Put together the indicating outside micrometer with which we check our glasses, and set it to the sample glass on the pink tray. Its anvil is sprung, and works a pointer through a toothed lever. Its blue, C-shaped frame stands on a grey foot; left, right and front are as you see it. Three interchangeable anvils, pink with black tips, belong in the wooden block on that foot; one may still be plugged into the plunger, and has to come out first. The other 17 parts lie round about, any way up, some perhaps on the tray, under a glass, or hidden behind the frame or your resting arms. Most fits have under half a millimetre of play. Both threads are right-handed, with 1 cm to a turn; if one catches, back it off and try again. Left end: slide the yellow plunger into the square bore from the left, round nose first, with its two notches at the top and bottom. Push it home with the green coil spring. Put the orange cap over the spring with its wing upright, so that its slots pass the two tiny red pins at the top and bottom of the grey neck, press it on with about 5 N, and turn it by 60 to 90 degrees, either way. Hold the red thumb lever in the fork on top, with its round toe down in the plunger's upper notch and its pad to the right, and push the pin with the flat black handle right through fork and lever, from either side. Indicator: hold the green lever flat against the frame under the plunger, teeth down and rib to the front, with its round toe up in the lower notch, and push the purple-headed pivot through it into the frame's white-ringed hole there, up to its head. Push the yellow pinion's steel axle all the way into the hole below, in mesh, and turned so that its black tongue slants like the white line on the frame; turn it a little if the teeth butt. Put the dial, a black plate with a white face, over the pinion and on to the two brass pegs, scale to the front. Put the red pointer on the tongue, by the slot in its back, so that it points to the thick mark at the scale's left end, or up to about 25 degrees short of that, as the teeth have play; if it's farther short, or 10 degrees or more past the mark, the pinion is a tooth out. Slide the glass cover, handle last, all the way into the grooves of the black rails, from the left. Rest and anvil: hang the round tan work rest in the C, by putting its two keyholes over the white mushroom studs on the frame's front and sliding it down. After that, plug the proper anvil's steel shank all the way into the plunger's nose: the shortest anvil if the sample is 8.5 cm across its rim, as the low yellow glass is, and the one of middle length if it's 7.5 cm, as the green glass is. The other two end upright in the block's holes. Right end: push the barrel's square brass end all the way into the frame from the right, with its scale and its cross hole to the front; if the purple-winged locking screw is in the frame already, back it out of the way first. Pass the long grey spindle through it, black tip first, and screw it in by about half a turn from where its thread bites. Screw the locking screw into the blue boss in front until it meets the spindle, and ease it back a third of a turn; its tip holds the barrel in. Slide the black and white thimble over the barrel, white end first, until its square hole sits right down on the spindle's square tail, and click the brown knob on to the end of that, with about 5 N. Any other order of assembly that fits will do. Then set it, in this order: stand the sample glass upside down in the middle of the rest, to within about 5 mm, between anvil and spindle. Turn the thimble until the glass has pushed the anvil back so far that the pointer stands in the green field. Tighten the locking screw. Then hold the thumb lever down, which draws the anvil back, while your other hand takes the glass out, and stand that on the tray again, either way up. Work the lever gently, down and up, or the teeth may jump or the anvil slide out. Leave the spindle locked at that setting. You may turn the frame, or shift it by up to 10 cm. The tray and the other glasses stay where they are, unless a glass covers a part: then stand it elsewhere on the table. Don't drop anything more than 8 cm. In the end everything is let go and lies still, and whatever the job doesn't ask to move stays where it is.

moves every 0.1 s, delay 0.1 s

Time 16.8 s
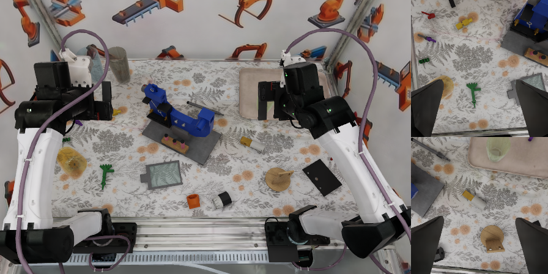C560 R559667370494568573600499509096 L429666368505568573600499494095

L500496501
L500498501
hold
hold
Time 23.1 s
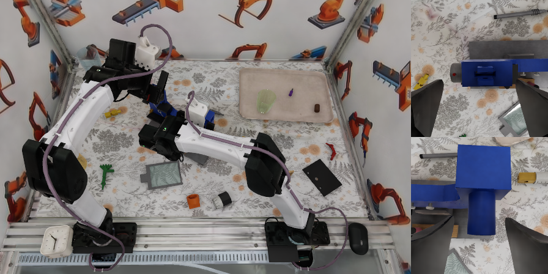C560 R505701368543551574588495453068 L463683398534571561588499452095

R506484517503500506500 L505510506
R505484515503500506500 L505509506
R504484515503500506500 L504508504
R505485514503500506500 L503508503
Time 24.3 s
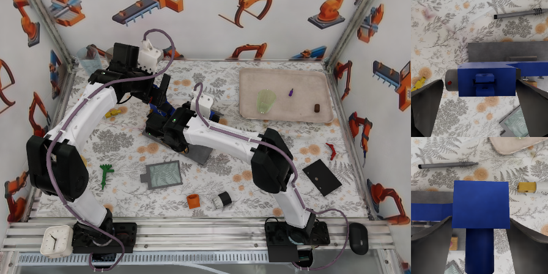C560 R508699374543552574588496452068 L464687399534571561588499452095

R500492504502500503500
hold
R499503500
R500503500
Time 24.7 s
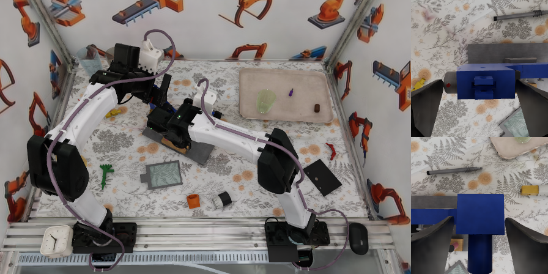C560 R508696376541552575588501452068 L465687399534571562588499452095

R500502500
R500502500
hold
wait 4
R500502500500500500460 L500500499500501500460
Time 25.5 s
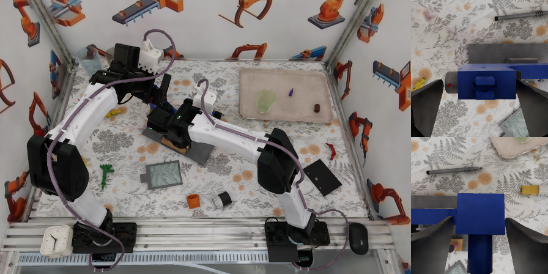C560 R508696376541552575588501452068 L465688400534571562588499453095

R500502500500500500460 L500500499499501500460
R500502500500500500460 L500500499500500500460
R499501500500500500460 L499500500500500500460
R499501500500500500460 L499500500500500501460
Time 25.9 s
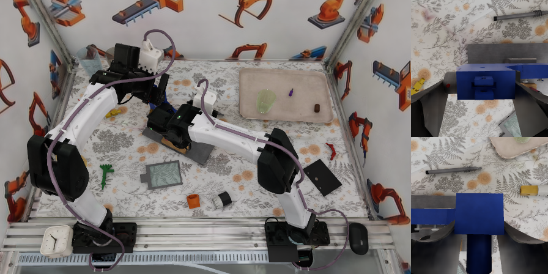C560 R509696376541552575588500452042 L465688400534571562588499452080

R499501500500500500460
R498500502500498501490 L499499499499498501490
R496499504500496501490 L499499497499495500490
R499498506500494501490 L501498496499493500490
R501497508500492501490 L503497495500490500490
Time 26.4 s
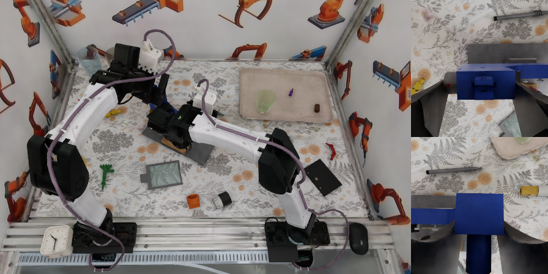C560 R509696376540551576588501453042 L465688399534571562588499453080

R505497509500490501490 L506497492500487500490
R508496509499488501490 L508497489500485499490
R511496509499487501490 L510497486500484499490
R512496508499487501490 L512497484500484498490
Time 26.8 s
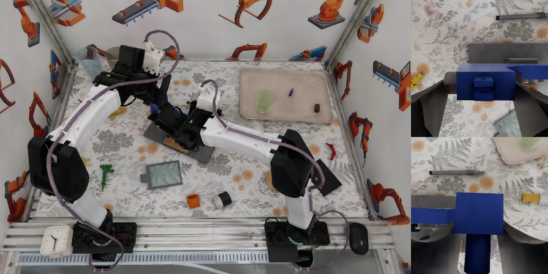C560 R511696377533550580592502461043 L466688398528572564592500460080

R517496507498487501490 L513498483500484498490
R519497506497488500490 L514498483500486497490
R517497505497491500490 L512497486500489497490
R514497505497492500490 L512497487500491497490
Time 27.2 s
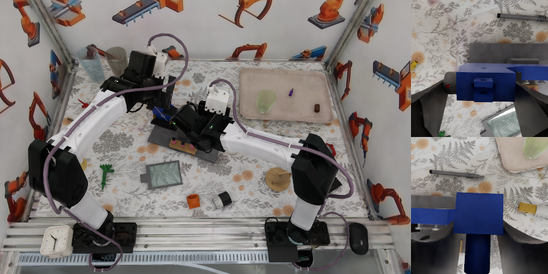C560 R516696378524550583596502471043 L469688394519572567596501471081

R513497504497492500490 L513498487500492497490
R514497503497493499490 L513497487500492497490
R511497502498494499490 L511497489500494497490
R510498502498496499490 L511498490500496497490
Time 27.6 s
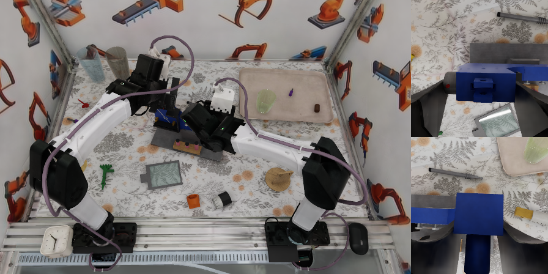C560 R520696379518550584597501478043 L471688392514572568598502478081

R511499501498497499490 L512498490500497497490
R513500501498497499490 L513499490500497497490
R515501501497497499490 L514499489500498496490
R515502500497497499490 L514500489500498496490
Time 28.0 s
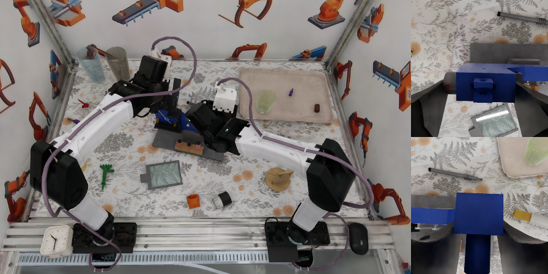C560 R521696380517550585598502480043 L472688391512572568598502481081

R513501500497498499490 L513499491500499496490
R512501500497499499490 L511499492500500496490
R511501500497500499490 L510499493500500497490
R510501500497500499490 L511499493500501496490
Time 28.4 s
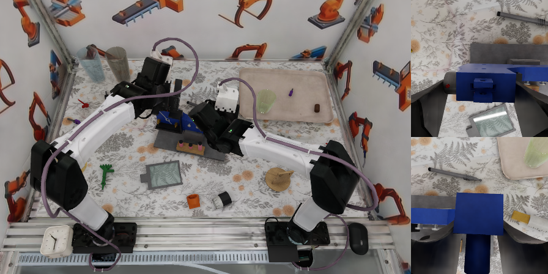C560 R522696380515550585598502482043 L473688391511572569598502483081

R510502500497500499490 L511499493500501496490
R510502500497500499490 L510499493500501496490
R509501499 L509499494500501497490
R509502499 L509499494500501497490
R509501499 L509499494500501497490
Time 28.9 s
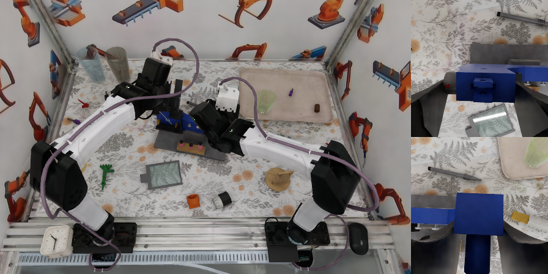C560 R522696380514550585598501483043 L473688390510571570599502483081

R508501499 L508499495499501497490
R506500500 L507499495499502497490
R506501500 L507499496499502497490
R506500500 L507499496499502497490
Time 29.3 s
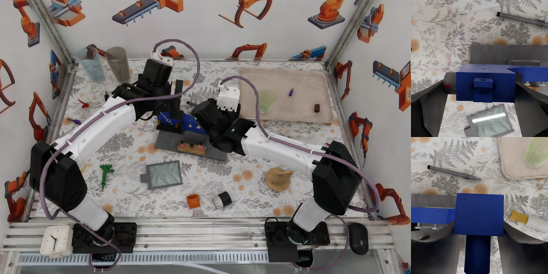C560 R523696380514551585599501484043 L474688390510571570599502484081

R506500500 L507499496499502497490
R505501500 L506499496499502497490
R505501500 L506499497499502497490
R504500500 L506499497499502497490
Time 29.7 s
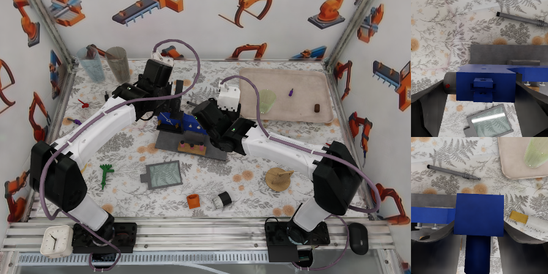C560 R523696380513552585599501484043 L474688390510571570599502484081

R504500500 L505500497499502497490
R504500500 L505499497499502497490
R504500500 L505499497499502497490
R504500500 L505500497499502498490
R504501500 L505499497499502498490
R504501500 L505500497499502498490
R504500500 L505499497499502498490
R504501500 L505500497499502498490
R504500500 L505500497499502498490
R504500500 L505499497499502498490
R502500500500501500490 L502499499500501499490
R499499501500499501490 L500499500500499500490
R499499500500500501521 L500500500500500500515
R500500500500500500521 L500500500500500500515
R500500500500500500519 L500500500500500500514
R492498498 L493500502501498503500
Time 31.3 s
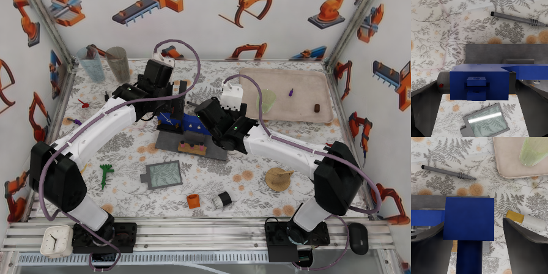C560 R525697380515553584598501482062 L476688389513571569599499483095

R491498498502497500500 L492501503501498503500
R491498498502497500500 L492501502501498503500
R491498499502497500500 L493501502500498503500
R491498498501497500500 L492501503500498503500
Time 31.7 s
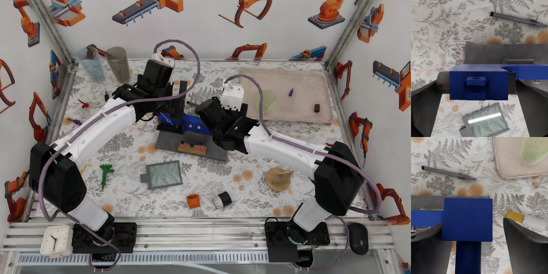C560 R526697380515553584598501481063 L476688389513571570598499483096

R492498498 L493501503500498503500
R492498498 L493501502500498503500
R493498499 L493501503500498503500
R494499499 L493501502500498503500
R494499500 L493501503500498503500
R494499500 L493501502500498503500
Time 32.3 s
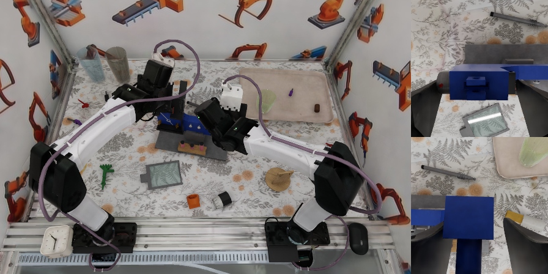C560 R525697380515552584598500482063 L476688389513571570598499483096

R495499501 L493501502500498503500
R495499501 L493501502500498503500
R496499502 L493501503500498503500
R496499502 L493501502500498503500
R496499502 L493501502500498503500
R496499502 L493501502500498503500
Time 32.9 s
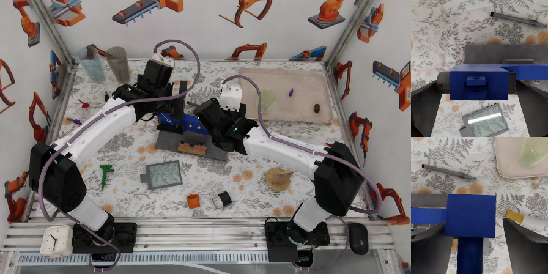C560 R525697380515552584599499483063 L476688389513571570598499483096

R497499501 L493501503500498503500
R497500501 L493501503500498503500
R498500501 L493500502500498503500
L493501502500498503500
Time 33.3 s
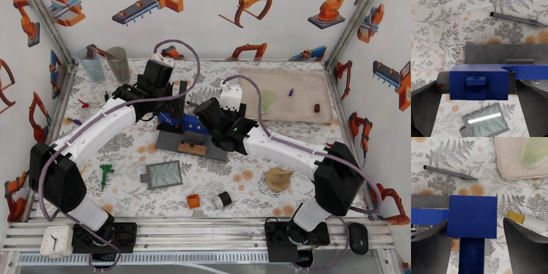C560 R525696380514552584599500483063 L476688389513571570598499483096

L493501502500498503500
L493501503500498503500
R500501496500501500500 L492499499499498504500
R502501493500502500500 L491497497499498504500
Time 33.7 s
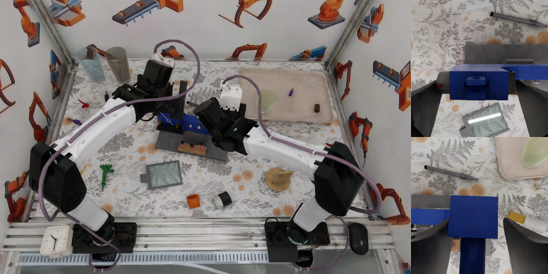C560 R524696380514552584599501483063 L476688389513571570598499483096

R502501485 L489491492498497504500
R503501478500504499500 L488486487498497505500
R505502469499504498500 L486472481498499505500
R508502464499504497500 L485459479499501506500
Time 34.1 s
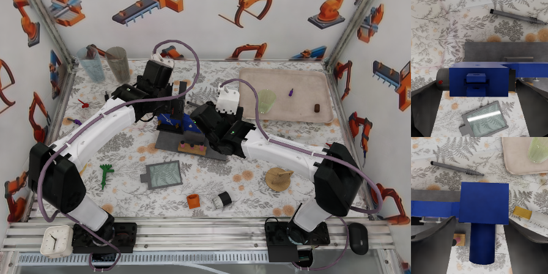C560 R520697375511553584599504485063 L475688386513573567599498484096

R511504459496504498500 L477453481499506509460
R513507456494503499500 L463455487499507513460
R515509458493503499500 L446469494498505519460
R518511456492503499500 L438481497496506523475
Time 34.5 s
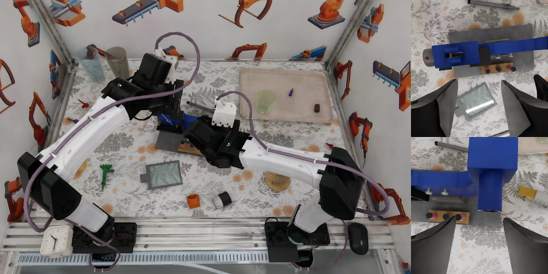C560 R518699364509556582599505486063 L480676378526575562595491471053

R519512453491502499500 L437487497496508524482
R519513450490501499500 L438487497496510523495
R519510463492501498500 L446491501499507521500
R522509464492502497500 L449496507500509520500
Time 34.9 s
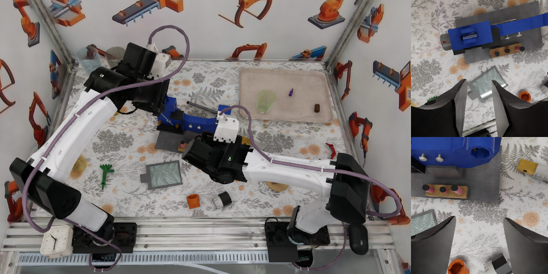C560 R518701351506562578599507487063 L472671374528580553592494461032

R526510462492502496500 L450501512500511520500
R528511454491501496500 L447501517500513519500
R527508465493502496500 L453501519501509518500
R533506468493503494500 L456509522501511518500
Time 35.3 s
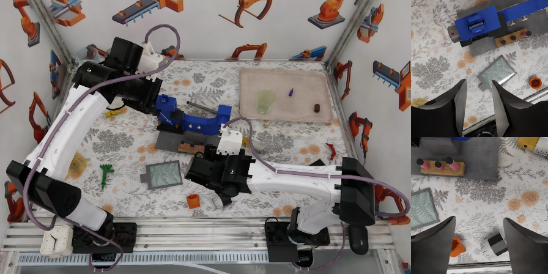C560 R519703340503567574599509488063 L466670373532583547587495450032

R539506468493504493500 L456516524500513518500
R545507461493503491500 L452518528499515518500
R551506462491503490500 L448523533499515518500
R555505465489503489500 L447526536499516517500
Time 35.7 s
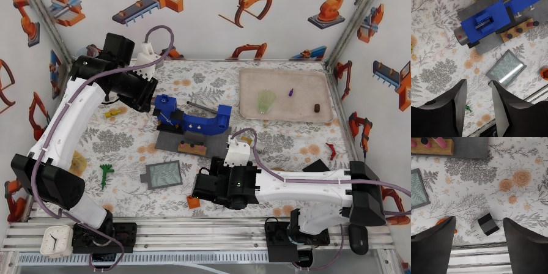C560 R526705328503572569599508488063 L461675378536585538578495437032

R559505468487504489500 L445530536498516517500
R555505473485501489500 L445531537500516515500
R551505479484499489500 L446532538501516513500
R547505483483497489500 L446532537502516511500
